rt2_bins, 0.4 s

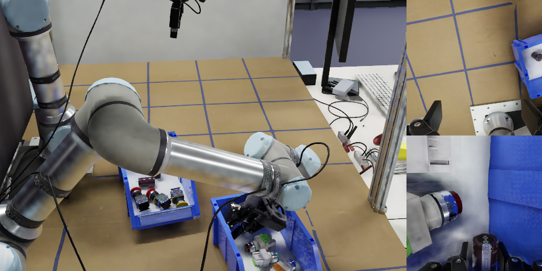R 538 -127 53, -61 3 -79, -79 -14 60, 35. L 423 408 435, -11 4 -99, -15 -99 -2, 88. Camera 374 -1120 990, 8 85 -53, 100 -9 0

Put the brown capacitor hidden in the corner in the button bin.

0 128 128 128 128 128 128 255 128 128 128 128 128 128 0
